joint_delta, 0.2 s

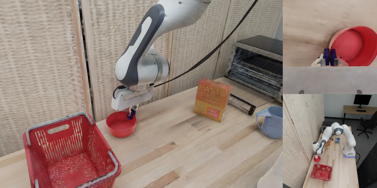R joints 10 32 7 -125 18 156 29, 525 170 41, -5 18 -98, -25 95 19, 2. Camera -77 519 560, 72 -47 -51, -55 -84 1

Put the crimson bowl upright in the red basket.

R505473496487495486505498
